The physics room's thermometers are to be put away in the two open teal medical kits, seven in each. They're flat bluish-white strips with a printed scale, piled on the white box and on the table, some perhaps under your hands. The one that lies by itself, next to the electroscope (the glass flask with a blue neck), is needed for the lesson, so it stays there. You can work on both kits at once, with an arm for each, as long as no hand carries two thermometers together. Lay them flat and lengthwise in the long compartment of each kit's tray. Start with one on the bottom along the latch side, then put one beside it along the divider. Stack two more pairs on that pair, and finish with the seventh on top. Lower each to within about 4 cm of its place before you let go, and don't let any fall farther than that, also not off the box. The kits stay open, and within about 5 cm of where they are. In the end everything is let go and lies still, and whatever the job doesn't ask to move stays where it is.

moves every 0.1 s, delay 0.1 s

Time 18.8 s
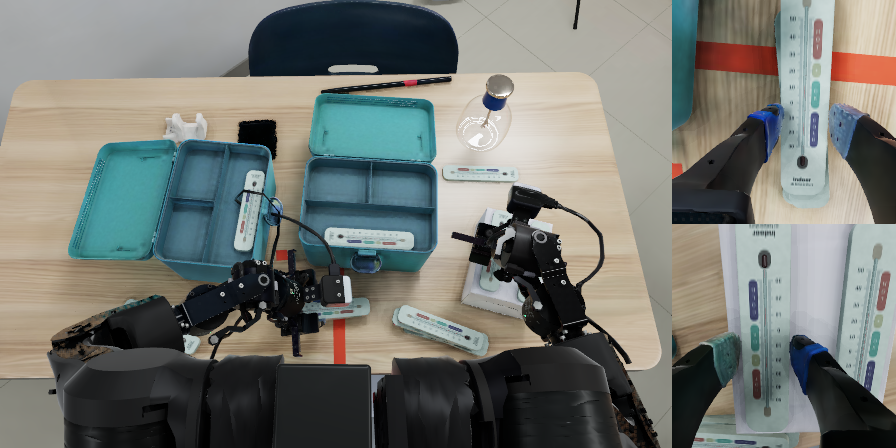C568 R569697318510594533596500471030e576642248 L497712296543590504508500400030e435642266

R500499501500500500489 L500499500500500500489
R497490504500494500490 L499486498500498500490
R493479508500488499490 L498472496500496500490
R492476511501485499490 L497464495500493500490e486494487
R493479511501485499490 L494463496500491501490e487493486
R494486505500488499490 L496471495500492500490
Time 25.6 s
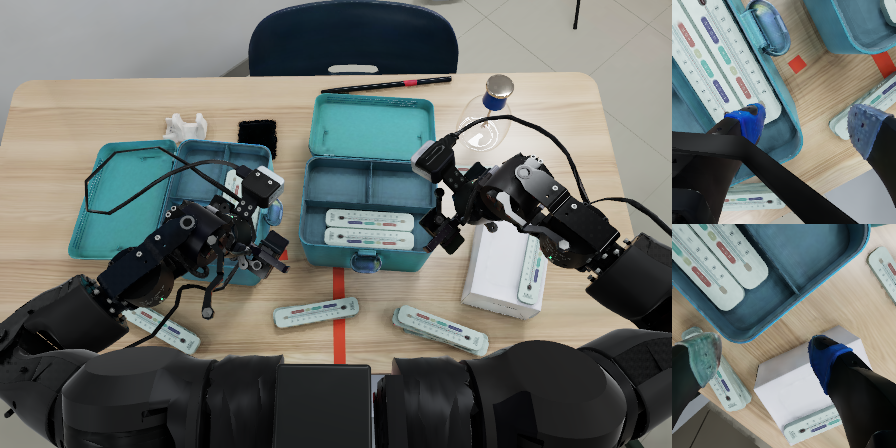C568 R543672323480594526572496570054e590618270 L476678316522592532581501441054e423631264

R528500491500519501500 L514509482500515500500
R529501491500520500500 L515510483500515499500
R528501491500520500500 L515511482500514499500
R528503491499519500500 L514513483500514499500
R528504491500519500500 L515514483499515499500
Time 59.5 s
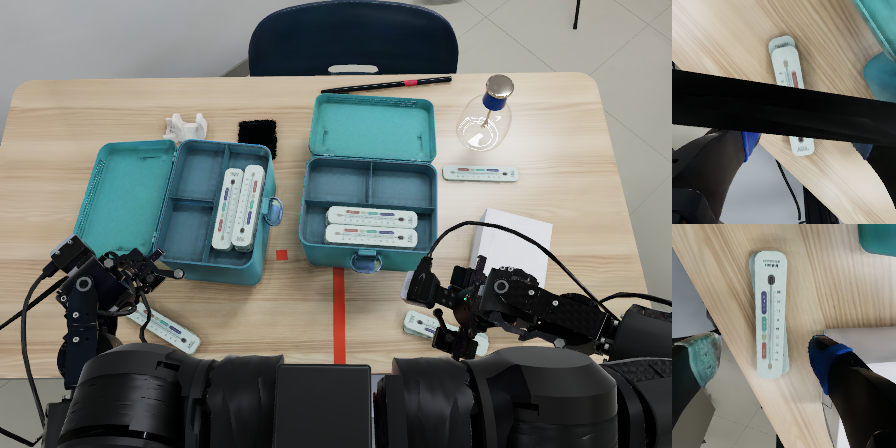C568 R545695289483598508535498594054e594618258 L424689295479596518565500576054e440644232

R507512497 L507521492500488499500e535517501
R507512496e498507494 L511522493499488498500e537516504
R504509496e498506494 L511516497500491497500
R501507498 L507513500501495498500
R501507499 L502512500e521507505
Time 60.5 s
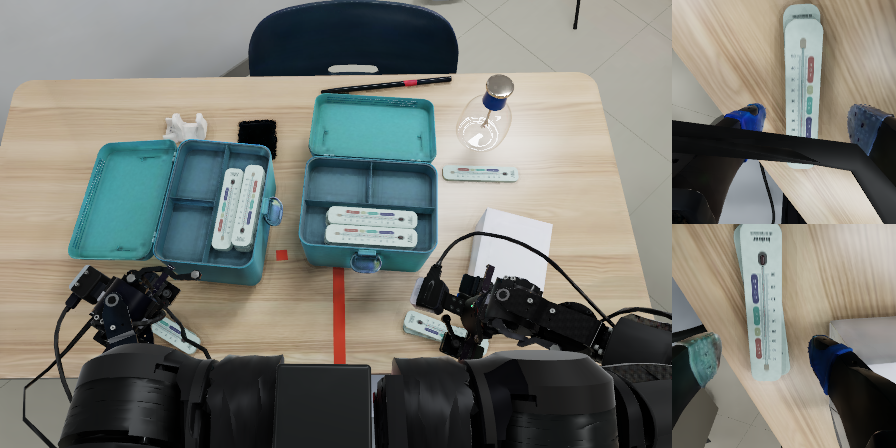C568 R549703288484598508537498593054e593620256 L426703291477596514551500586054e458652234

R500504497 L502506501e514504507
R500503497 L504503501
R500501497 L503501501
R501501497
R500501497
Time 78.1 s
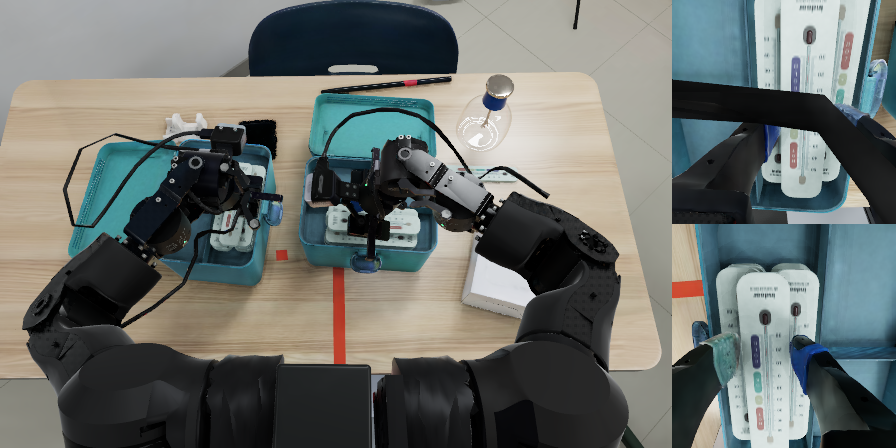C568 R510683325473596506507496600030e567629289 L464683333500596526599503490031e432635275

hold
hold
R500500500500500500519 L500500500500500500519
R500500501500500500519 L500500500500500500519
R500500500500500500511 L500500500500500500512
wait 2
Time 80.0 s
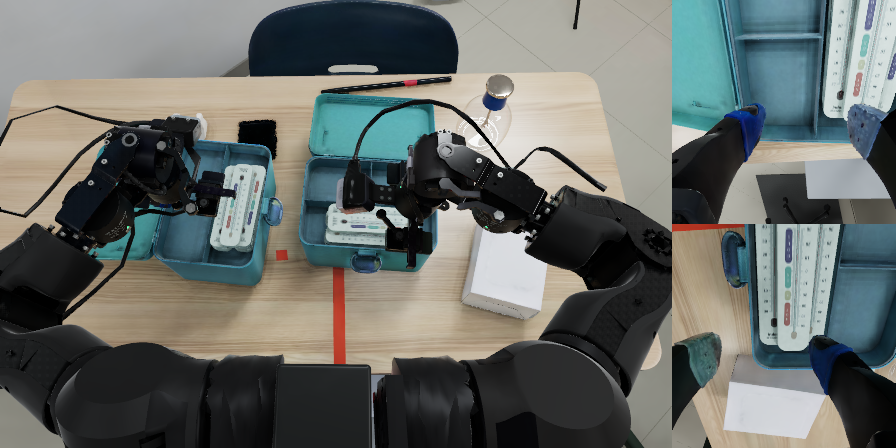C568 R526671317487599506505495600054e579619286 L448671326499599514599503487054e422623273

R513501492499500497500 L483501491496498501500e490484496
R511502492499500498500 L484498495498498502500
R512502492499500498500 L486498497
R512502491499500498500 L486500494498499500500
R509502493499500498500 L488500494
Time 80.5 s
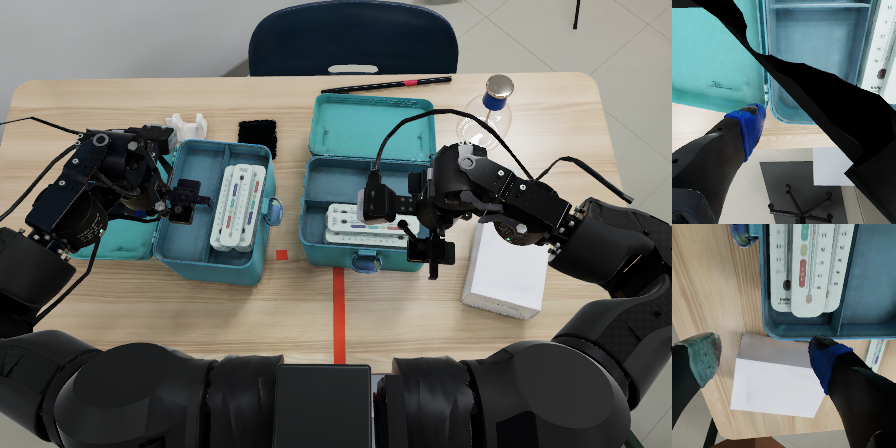C568 R533671314492599506506495600054e583617282 L440672322498600508599503488054e418618270

R508502494 L490501494498499500500
R508502494499500498500 L491501495e496491498
R508502494 L492501495498499500500e496490498
R507502494 L490499496
R507502495 L492497499499499500500
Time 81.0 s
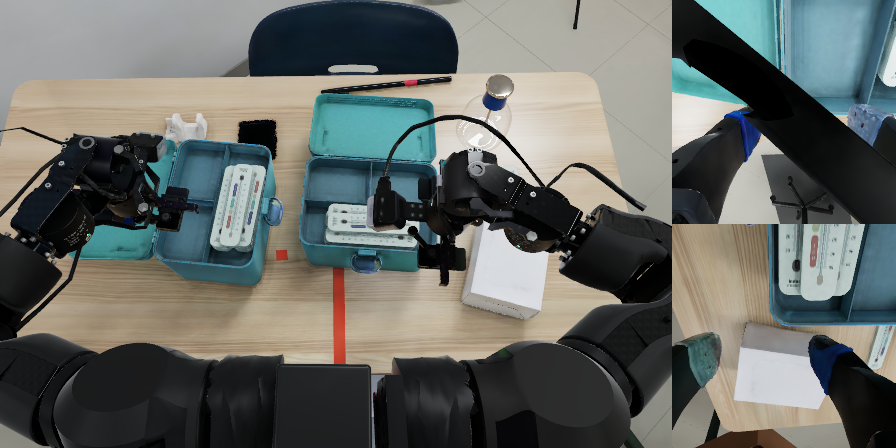C568 R537671312494600506506495600054e585616280 L437673320498600505599503488054e416615268

R503501496 L495499498
R501501498 L498500498
L499500498
L499500498
L499500498
L499500498
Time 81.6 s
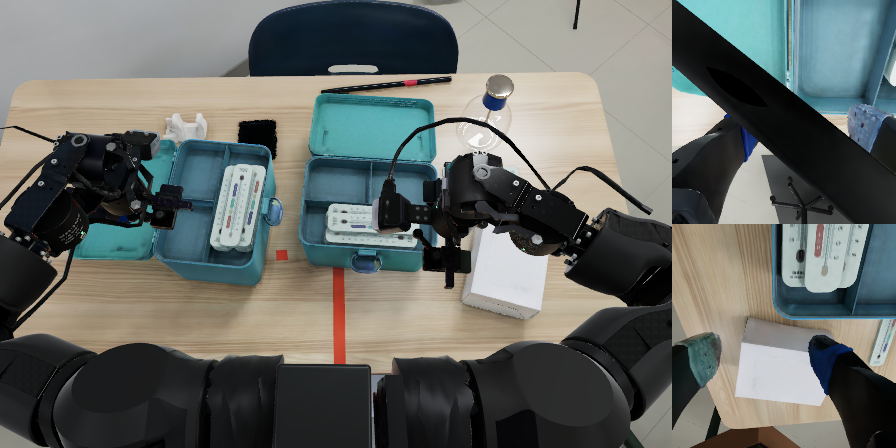C568 R538671311495600505506495600054e586616279 L435672320498600505599503489054e416615268

hold
hold
hold
hold
hold
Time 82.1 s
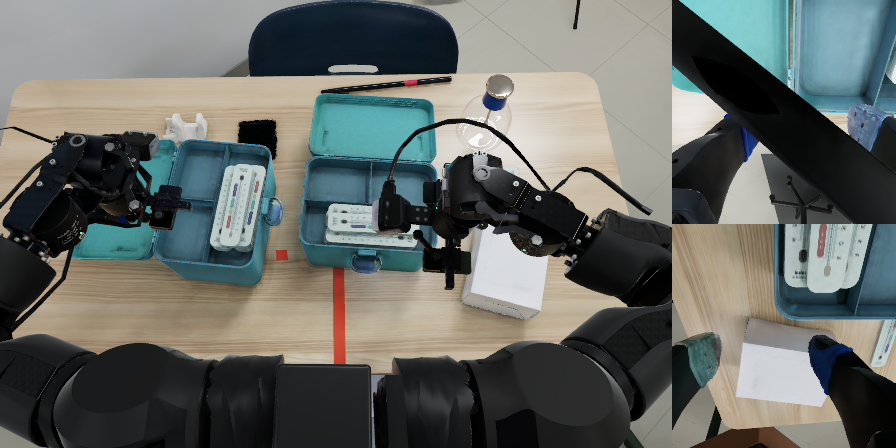C568 R538671311495600505506495600054e586616279 L435672319498600504599503489054e416614268

hold
hold
hold
hold
hold
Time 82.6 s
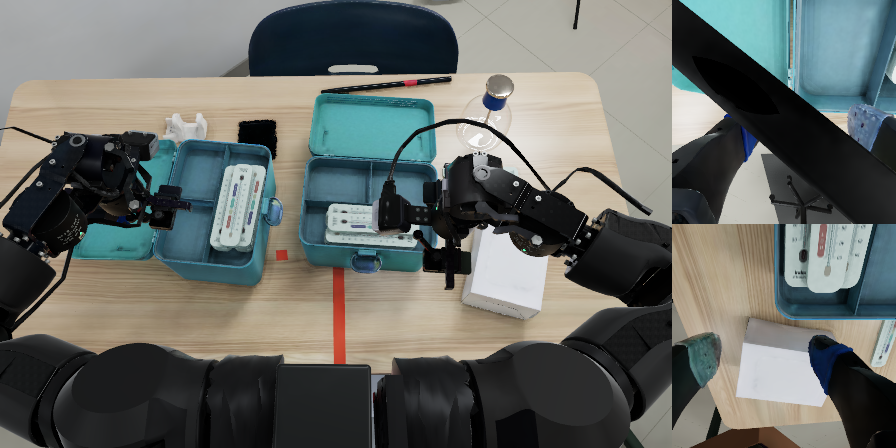C568 R538671311495600505506495600054e586616279 L435672319498600504599503489054e416614268

hold
hold
hold
hold
hold
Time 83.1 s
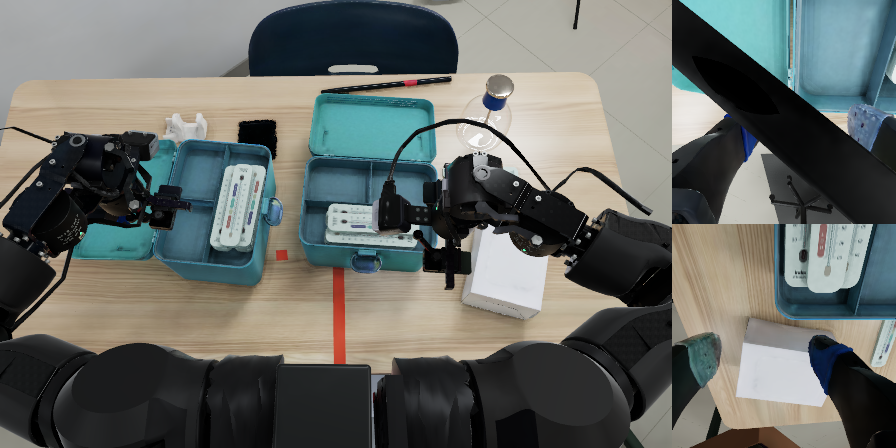C568 R538671311495600505506495600054e586616279 L435672319498600504599503489054e416614268

done
